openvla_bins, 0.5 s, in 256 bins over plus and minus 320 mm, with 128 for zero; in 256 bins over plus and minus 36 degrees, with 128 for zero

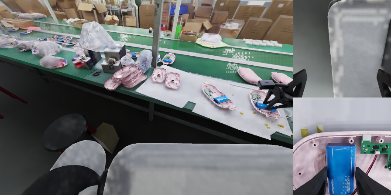R 576 36 491, -11 65 75, 40 -66 63, 35. L -139 531 684, -2 65 76, 100 4 0, 89. Base. Camera 413, 0 -69 -72

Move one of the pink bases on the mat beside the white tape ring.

127 127 128 129 126 128 129 128 128 128 128 128 128 252 128 128 128
